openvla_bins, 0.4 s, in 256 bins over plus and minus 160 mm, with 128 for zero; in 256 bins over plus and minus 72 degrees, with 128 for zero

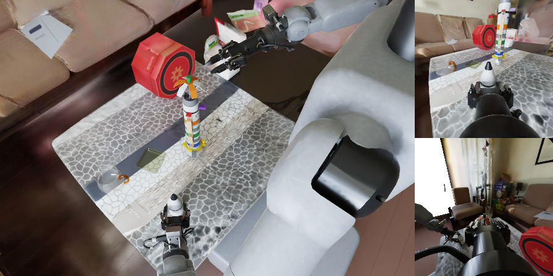R 3 -214 831, -89 46 7, -35 -76 55, 35. L -116 240 980, -11 -42 90, 99 -9 8, 56. Camera 992, 0 -58 -82

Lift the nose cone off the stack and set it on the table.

128 128 128 128 128 128 100 128 132 134 128 128 128 42
